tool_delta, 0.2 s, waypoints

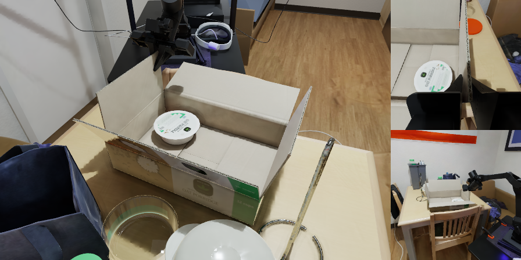R -120 372 723, -31 69 -66, -91 -1 42, 3. Camera 562, 0 65 76, 100 1 0

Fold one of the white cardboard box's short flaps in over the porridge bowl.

R478507479496499504497
